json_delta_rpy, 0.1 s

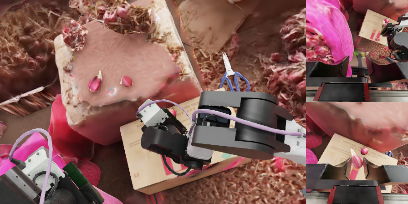R 392 70 252, 86 10 -50, 15 -98 8, 39. L 232 280 503, 51 4 -86, 9 -100 0, 57. Camera 2 3 1114, 49 6 -87, -46 -83 -31

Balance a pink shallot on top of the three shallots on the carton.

{"right": {"position": {"x": -9.6, "y": -14.1, "z": -5.8}, "rotation": {"roll": -0.2, "pitch": 0.2, "yaw": -3.9}, "grip": 0.37}, "left": {"grip": 0.67}}
